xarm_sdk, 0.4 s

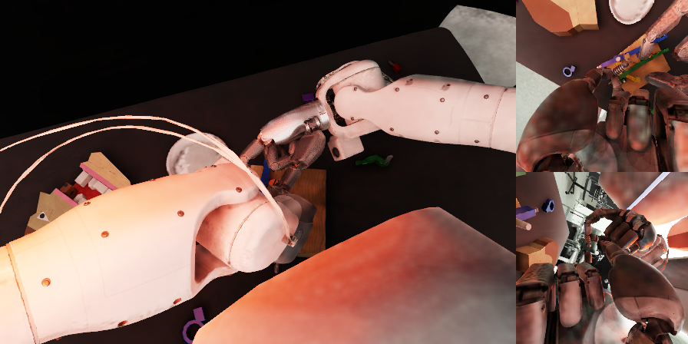R 371 -22 207, -75 62 -25, -66 -65 38, 21, tips -51 -78 196, -47 -106 196, -28 -77 96, -8 -81 89, 9 -88 81. L 330 14 182, 52 19 -83, -23 -91 -34, 2, tips -47 87 188, -46 98 189, -29 79 95, -10 81 92, 9 87 82. Camera 186 62 801, 34 -14 -93, -37 -93 0
right.set_servo_cartesian([371.1, -21.8, 207.0, 122.9, 62.7, -99.6])
right.set_gripper_position(188)
right.move_thumb(-50.5, -77.8, 195.6)
right.move_index(-47.4, -105.8, 195.6)
right.move_middle(-28.1, -76.7, 96.2)
right.move_ring(-8.0, -81.2, 89.4)
right.move_little(9.5, -88.5, 80.7)
left.set_servo_cartesian([330.3, 14.2, 182.1, -157.6, -25.5, -24.0])
left.set_gripper_position(19)
left.move_thumb(-46.5, 87.1, 188.4)
left.move_index(-46.0, 97.8, 188.9)
left.move_middle(-28.7, 78.7, 95.3)
left.move_ring(-9.7, 80.8, 91.6)
left.move_little(8.8, 87.5, 81.6)

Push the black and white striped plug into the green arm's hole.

right.set_servo_cartesian([370.3, -22.7, 205.4, 122.4, 62.5, -100.2])
right.set_gripper_position(210)
right.move_thumb(-50.1, -78.6, 195.2)
right.move_index(-47.1, -105.0, 195.3)
right.move_middle(-28.0, -76.6, 96.3)
left.set_servo_cartesian([328.5, 6.2, 184.4, -156.0, -25.9, -27.7])
left.set_gripper_position(0)
